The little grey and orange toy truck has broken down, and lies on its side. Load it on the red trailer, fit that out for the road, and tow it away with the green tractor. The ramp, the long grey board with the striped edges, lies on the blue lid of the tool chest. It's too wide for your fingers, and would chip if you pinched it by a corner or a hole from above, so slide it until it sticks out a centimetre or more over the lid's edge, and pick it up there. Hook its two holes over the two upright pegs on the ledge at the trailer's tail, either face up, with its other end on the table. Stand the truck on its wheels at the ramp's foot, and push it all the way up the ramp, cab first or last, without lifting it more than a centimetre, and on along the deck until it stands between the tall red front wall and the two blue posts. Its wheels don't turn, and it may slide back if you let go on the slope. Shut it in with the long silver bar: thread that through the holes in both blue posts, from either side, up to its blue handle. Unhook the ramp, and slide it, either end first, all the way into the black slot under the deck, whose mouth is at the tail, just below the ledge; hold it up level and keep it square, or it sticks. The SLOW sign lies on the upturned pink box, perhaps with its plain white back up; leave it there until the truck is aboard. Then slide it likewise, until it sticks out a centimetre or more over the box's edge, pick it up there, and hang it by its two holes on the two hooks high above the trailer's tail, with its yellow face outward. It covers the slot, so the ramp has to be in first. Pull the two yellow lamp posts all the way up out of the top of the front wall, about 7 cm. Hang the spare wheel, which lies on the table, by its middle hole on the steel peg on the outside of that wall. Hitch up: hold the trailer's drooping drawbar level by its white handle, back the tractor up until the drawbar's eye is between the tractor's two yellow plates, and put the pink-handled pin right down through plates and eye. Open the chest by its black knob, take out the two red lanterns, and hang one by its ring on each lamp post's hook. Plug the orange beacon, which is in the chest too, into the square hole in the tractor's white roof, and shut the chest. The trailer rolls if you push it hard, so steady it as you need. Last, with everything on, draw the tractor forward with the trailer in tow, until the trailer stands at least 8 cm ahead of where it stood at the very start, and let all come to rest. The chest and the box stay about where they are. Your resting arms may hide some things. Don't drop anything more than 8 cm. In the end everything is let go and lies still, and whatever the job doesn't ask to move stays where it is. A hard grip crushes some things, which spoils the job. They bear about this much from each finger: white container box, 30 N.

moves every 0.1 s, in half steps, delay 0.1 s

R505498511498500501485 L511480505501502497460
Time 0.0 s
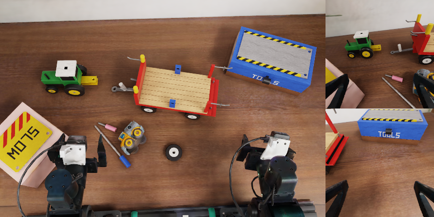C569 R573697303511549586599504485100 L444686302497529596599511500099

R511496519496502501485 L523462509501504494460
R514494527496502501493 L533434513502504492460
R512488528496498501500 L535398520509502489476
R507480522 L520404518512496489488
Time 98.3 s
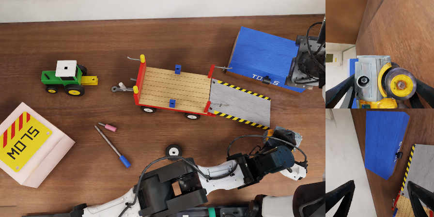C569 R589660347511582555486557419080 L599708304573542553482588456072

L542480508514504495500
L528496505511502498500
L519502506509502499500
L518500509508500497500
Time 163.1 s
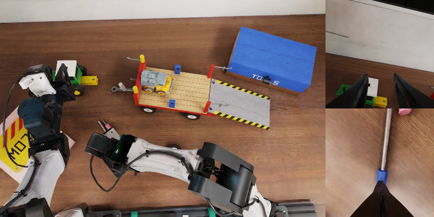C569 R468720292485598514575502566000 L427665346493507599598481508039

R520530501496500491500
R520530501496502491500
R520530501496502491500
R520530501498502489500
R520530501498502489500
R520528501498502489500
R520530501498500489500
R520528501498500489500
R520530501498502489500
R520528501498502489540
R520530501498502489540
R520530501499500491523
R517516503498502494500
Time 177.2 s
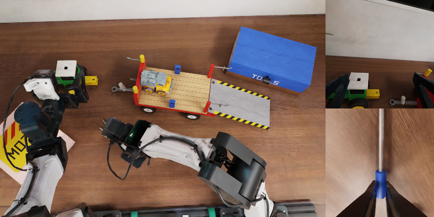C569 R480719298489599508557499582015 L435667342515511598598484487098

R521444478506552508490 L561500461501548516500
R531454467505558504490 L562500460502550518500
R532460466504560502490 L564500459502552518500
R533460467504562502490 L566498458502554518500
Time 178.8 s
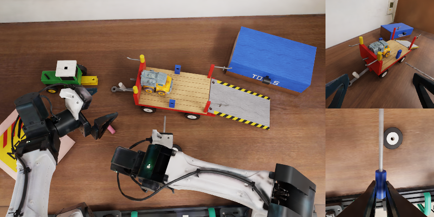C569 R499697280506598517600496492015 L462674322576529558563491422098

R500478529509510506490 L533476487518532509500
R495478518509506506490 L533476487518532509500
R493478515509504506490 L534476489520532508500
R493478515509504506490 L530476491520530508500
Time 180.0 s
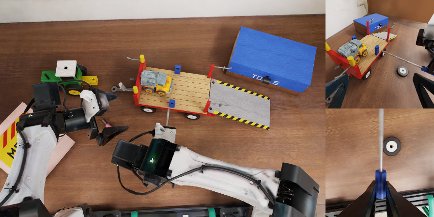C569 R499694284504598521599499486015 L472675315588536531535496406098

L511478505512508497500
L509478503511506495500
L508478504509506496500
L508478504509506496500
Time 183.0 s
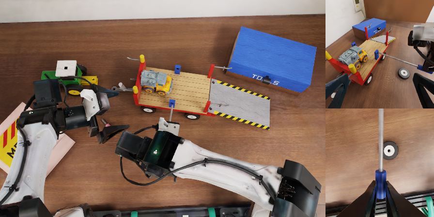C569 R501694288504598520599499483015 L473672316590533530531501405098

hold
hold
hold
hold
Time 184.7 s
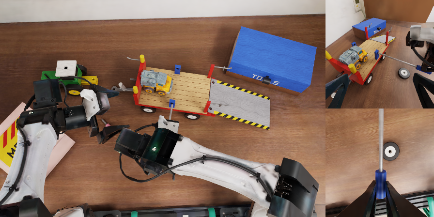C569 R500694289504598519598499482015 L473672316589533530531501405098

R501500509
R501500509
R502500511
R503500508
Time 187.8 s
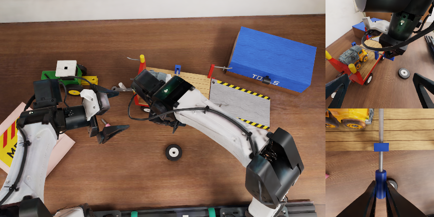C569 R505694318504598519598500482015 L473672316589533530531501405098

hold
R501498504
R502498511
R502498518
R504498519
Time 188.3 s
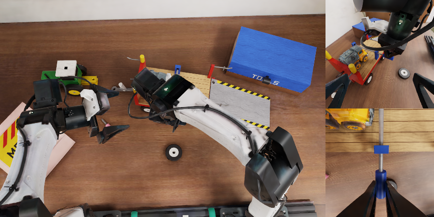C569 R505694319504598518598499482015 L473672316589533530531501405098

R502498518
R502498518
R502498511
R501498512502498499490
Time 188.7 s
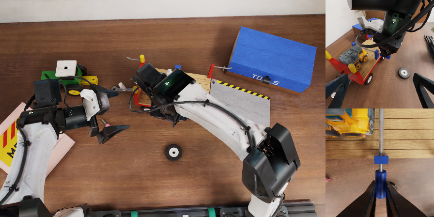C569 R506694323504598518598499482015 L473672316589533530531501405098

R502498513
R502498513
R503498515
R503498515
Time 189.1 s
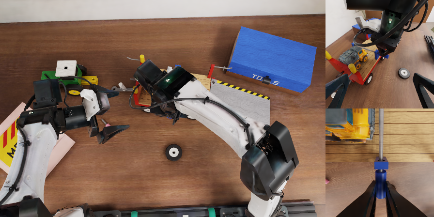C569 R506694324504598518598499483015 L473672316589533530531501405098

R502498513
R501498509
R501498504
R501498504
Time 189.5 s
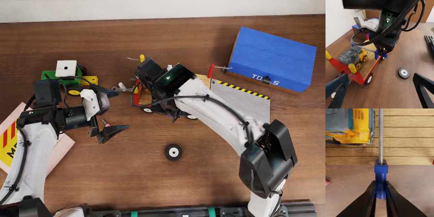C569 R506694325504598518599499483015 L473672316589533530531501405098

R501498504
R501498504
R501498504
R501498504
R501498504
R501498504
R501498504
R501498504
R501498504
R501498504
R501498504
R501498504
R501498504
R501498504
hold
R501498504503500501520 L509504499505498504495
R501498504503500501520 L517506500507496507495
R501480497500500500516 L524514493506494508493
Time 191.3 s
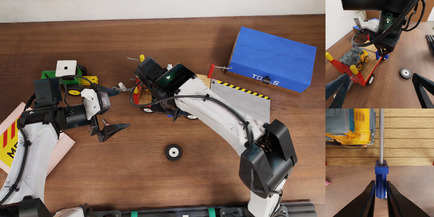C569 R506693328503598521598501482033 L475671317589533531531508405094

R503468476493496497500 L527520486500492507493
R506460477498488501516 L525526488497490507493
R513460484503480505515 L524528489496488508493
R531460486507466507507 L527530489498488511493
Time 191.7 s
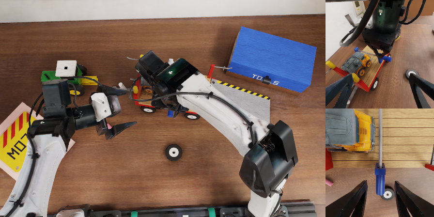C569 R507689328504598522599499485049 L480672317587534535531516406083

R548458489510456510500 L530532491502486513493
R558468485508450509500 L534534494506484515493
R552480481506444508500 L533538495506482515493
R546488476505438507500 L529540497506480515493
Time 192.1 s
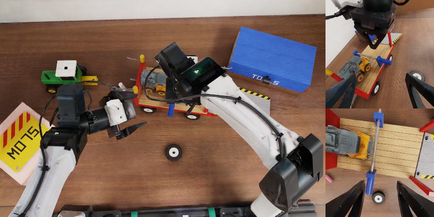C569 R516681333494594533600506503049 L488674316584537540531527409072

R544490475505436507500 L529540500507478517493
R541490475506434508500 L526540502508478519493
R536490475505434511500 L524538503510478518493
R532494473505432511500 L521538505512478518493
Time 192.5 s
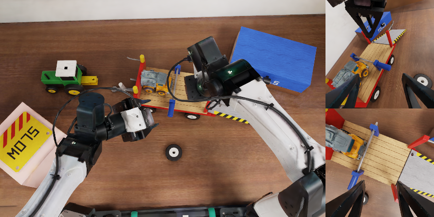C569 R527677336483591538596506528049 L495678316579540546532537413062

R528498474506432513500 L521538505512478518493
R525502473507430514500 L519538506512478518493
R522504473508430516500 L518540509512476518495
R518508473508430516500 L517546510511476519500
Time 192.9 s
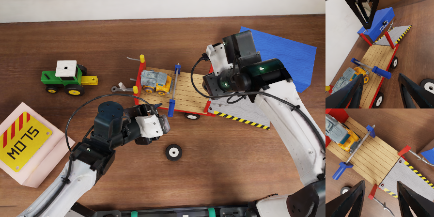C569 R537675339471588537586506551049 L503679315575540553532548419052

R515508473512428518500 L516548509511476519500
R514510474512428518500 L516546509512476521500
R514516474511428519500 L516544509512476521500
R510522476509428520500 L514544510515478521500
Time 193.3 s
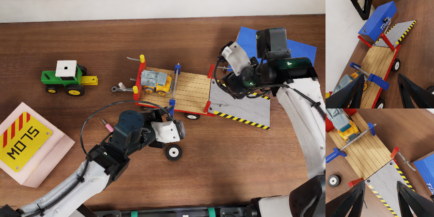C569 R545675340460585535571504570049 L510683315570541559532556423052

R508520487510430522500 L515540511517478522500
R508506494517430525500 L517538510520478523500
R509496499521432527500 L520536511521478524500
R506492498522438526500 L519530514523476523500
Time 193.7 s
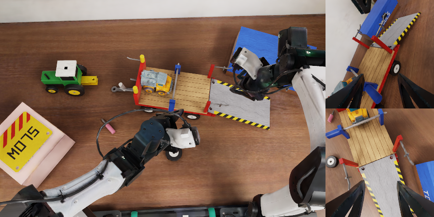C569 R555679340447582521545506589049 L518689315562542566529566431052

R503492501522442526500 L521524517526476524500
R486490497517458522500 L529512521529476521500
R476490497514472520500 L532508522531476520500
R470488491507484517500 L534510521532476522500
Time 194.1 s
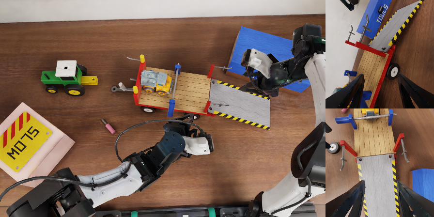C569 R559680341439578516525500597049 L526694314554540574525577441052

R469488490502490518500 L534512521531476525500
R470492489498494518500 L537514518532476526500
R470492489495496518500 L537512518534476525500
R475494488496498515500 L538512517534476525500
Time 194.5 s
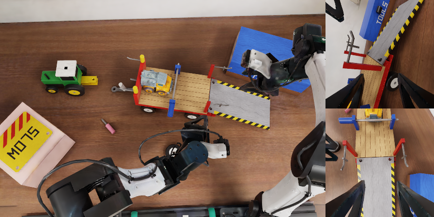C569 R557678341437576516522498597049 L536698315546534582518587454052

R483498492496498512500 L536514517534476528500
R488502493496500508500 L537514516534476528500
R493506493 L536514514534476528500
R497508495 L535516512534476528500
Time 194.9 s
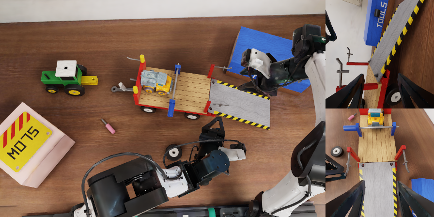C569 R556677341433573516522499598049 L545702316538526589510594468052

R498508494 L534518511532476529500
R499506496 L534520508532476529500
R501504497 L532518507529476529500
L513514505521480524500
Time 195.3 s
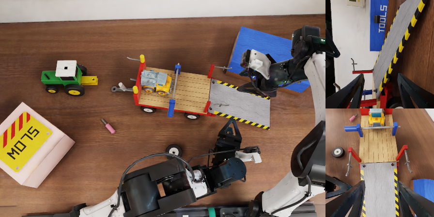C569 R555678340433572515522501598049 L557705317529513595500599486052

L507512507517482522500
L508508509518484519500
L513512505517484518500
L503516501511488517500
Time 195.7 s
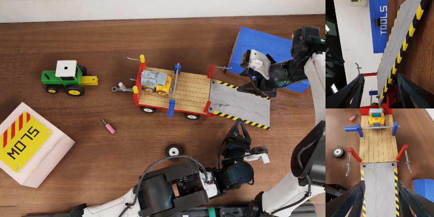C569 R555678340433572515522501597049 L561707318523506597493600496052

L500514500507488514500
L501508502508488512500
L504508502508490509500
L503512501508490509500
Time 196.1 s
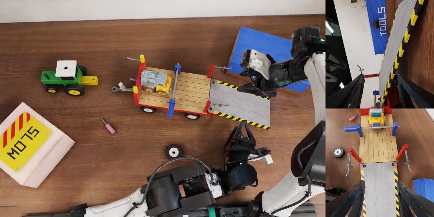C569 R555678340433572515522501597049 L563707318521503598488599500052

L503516501507490510500
L503514501507490510500
L497510502505492507500
L491508501503492505500
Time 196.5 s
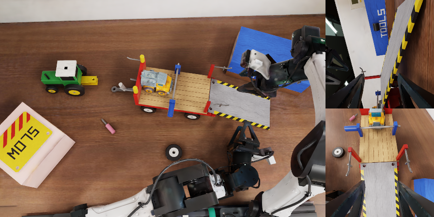C569 R556678340433573515522501597049 L566709318519500598484599503052

L489508502501492502500
L489508502501494502500
L491508501
L490508500
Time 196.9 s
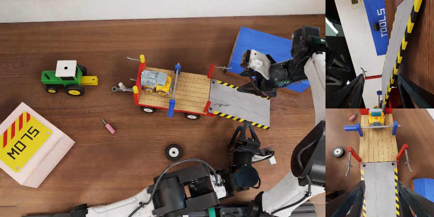C569 R556678340433573515522501597049 L565708318518499598483598504052

L491508501
L493504500
L496502501
hold
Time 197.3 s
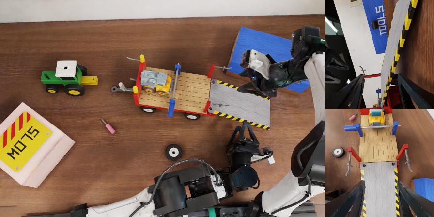C569 R556678340433573515522501597049 L564709318517499599482598504052

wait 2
L497502514
L496502529
L495502539
L496500544
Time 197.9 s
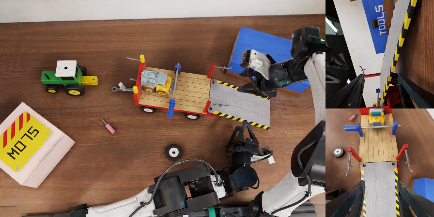C569 R556678340433573515522501597049 L564710319516499599482598504052

L494498545
L498498540
L501500533
L503500529
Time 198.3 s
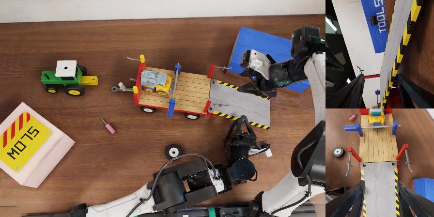C569 R556678340433573515522501597049 L563709323515499599482598504052

L501500530
L500500532
L500500529
L501500523
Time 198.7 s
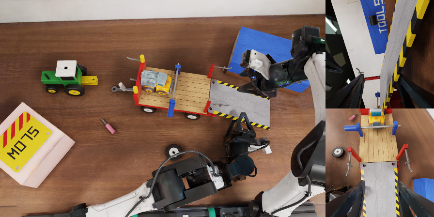C569 R556678340433573515522501597049 L563709326515499599482598504052

L502502518
L503502515
L500500514
L499500513
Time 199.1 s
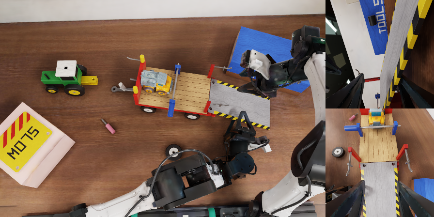C569 R556678340433573515522501597049 L563710327516499599481598504052

L500500507
L502498503499500498460
L503498501497500499460
L500498500499500498470
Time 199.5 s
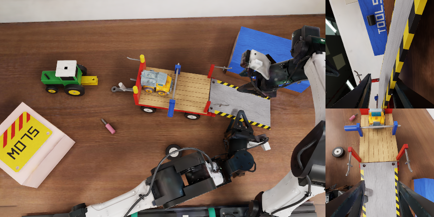C569 R556678340433573515522501597049 L563711328516500599481598503012

L500492500501500497487
L499492498
L497496499
L497496499
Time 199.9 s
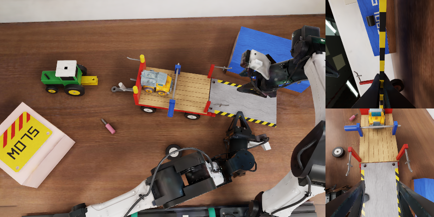C569 R556678340433573515522501597049 L563710329517500599481598503004

L499496498
L497498499
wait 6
L499480498498500494496
L500462500498500487496
L501446502496498481496
L504432502497498478496
